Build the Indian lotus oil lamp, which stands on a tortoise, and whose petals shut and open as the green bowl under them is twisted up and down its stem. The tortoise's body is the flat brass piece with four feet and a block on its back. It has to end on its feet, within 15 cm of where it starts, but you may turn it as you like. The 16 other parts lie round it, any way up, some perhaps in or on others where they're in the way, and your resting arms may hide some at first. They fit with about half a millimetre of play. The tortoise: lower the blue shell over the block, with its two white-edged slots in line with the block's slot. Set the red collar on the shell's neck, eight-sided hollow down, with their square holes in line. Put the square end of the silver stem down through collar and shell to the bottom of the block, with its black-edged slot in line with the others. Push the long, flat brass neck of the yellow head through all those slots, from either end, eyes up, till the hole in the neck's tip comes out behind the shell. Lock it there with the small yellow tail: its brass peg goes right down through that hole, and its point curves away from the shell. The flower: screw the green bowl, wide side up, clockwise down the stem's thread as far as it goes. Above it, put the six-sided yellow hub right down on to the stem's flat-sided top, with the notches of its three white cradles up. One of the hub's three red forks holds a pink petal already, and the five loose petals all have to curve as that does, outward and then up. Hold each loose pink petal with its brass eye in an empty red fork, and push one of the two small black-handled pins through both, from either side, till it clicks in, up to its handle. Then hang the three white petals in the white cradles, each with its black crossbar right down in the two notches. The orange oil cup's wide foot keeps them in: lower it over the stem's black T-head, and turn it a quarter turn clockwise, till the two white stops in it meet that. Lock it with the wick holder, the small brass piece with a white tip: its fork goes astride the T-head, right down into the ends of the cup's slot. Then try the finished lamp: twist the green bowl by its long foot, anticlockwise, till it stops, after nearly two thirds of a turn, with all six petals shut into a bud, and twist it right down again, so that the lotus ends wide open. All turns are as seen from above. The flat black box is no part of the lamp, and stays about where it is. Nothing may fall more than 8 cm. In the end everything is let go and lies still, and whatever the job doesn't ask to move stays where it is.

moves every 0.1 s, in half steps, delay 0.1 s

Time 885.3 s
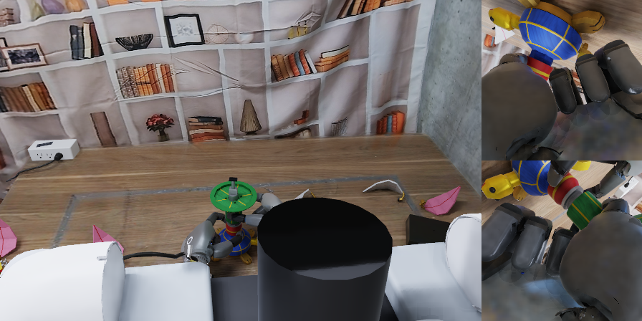C536 R500672432415545526459473413042e607638334 L498687432565551556436498577039e427643305

R500504498500506500490e483512484
R502504500498502500527e495506491
R502504500498502502527
R502502500500500500515
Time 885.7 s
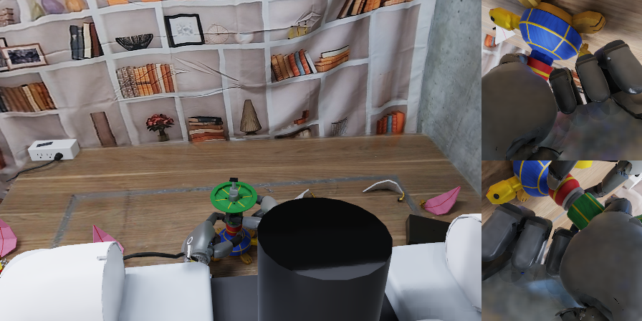C536 R500672431417546532453473416055e602641331 L498687432565550556436498577039e427643305

R502498502
hold
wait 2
R504498504500484500500
R506498505500468500500
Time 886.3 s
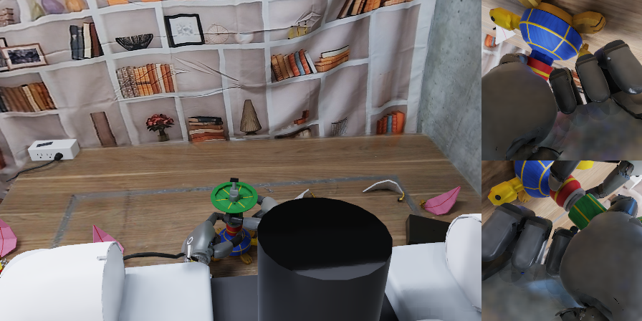C536 R499673431416546530455472415064e604640331 L498687432566550556436498577039e427643305

R509498507502464500500
R504500502502464500500
R506504503500464498500
R506504505500462498500
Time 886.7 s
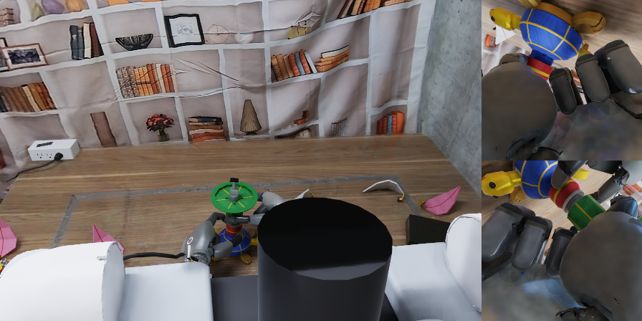C536 R500673431411545506479472406064e614632337 L498687432566550556436498577039e427643305

R507500509502464500500
R507502511500464500500
R505504507500464498500
R505502511502464498500
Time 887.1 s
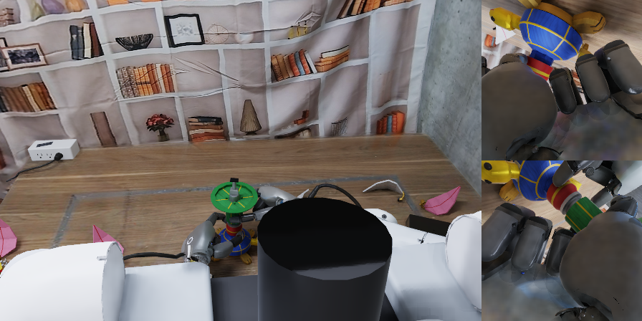C536 R499672431413545481506472404064e617626344 L498687432566550556436498577039e427643305

R505504509500464498500
R505504511500464498500
R505504511500464500500
R505504513500464500500
